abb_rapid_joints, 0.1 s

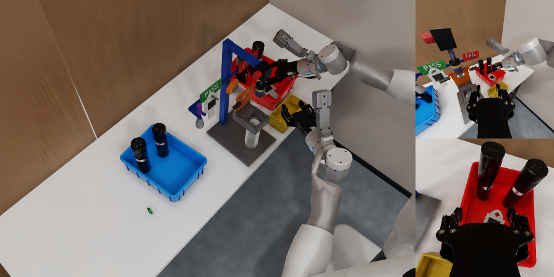R joints 42 31 -35 -74 40 47 -5, 658 -243 138, 73 11 -67, 26 -96 13, 71. L joints -34 22 63 -112 -50 25 42, 472 -90 254, 83 -50 -26, -51 -86 -1, 48. Camera 168 610 1183, 37 -40 -84, -73 -68 0
T_ROB_R: MoveAbsJ [42.4,30.7,-34.6,-73.6,40.2,47.4,-4.8], vmax, fine, tool0;
T_ROB_R: g_MoveTo 71.2;
T_ROB_L: MoveAbsJ [-33.7,21.9,62.9,-111.9,-50.2,24.9,42.0], vmax, fine, tool0;
T_ROB_L: g_MoveTo 47.6;

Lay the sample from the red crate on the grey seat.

T_ROB_R: MoveAbsJ [42.9,24.8,-30.2,-67.6,42.4,49.4,-12.5], vmax, fine, tool0;
T_ROB_R: g_MoveTo 72.4;
T_ROB_L: MoveAbsJ [-34.3,21.1,62.4,-111.9,-50.8,25.7,42.3], vmax, fine, tool0;
T_ROB_L: g_MoveTo 47.9;
